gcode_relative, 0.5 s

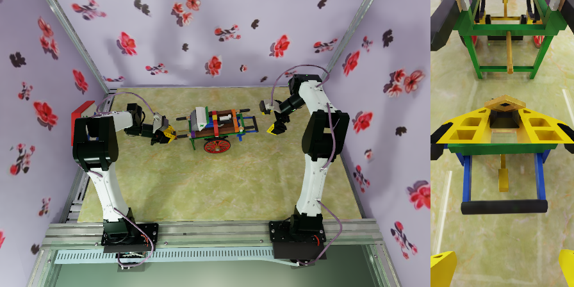R 434 -237 105, -5 58 -81, 100 9 0, 93. L 399 177 64, 8 -90 -43, -100 -9 -1, 19. Camera -106 -5 847, 50 -1 -86, -1 -100 0

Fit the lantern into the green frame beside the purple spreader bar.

T1 G91 G1 X0.0 Y0.0 Z0.0 A0.0 B0.0 C0.0 S93.5
T2 G91 G1 X-1.6 Y-9.2 Z0.8 A0.0 B0.0 C0.0 S0.0
